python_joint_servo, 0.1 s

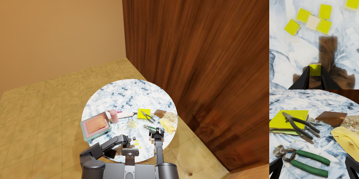R joints 4 4 -1 -104 -5 0 31, 443 -225 94, 93 0 -37, 0 -100 -1, 99. L joints 26 -28 -59 101 38 -18 -74, 314 50 19, 7 -30 -95, -96 -27 2, 17. Camera -86 -35 1229, 70 3 -72, 3 -100 -1
right.servo_j([0.072, 0.069, -0.015, -1.820, -0.084, -0.004, 0.549])
right.gripper.move(0.099)
left.servo_j([0.457, -0.494, -1.021, 1.764, 0.664, -0.321, -1.291])
left.gripper.move(0.017)

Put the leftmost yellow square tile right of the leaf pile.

left.servo_j([0.485, -0.499, -1.018, 1.819, 0.697, -0.296, -1.322])
left.gripper.move(0.012)
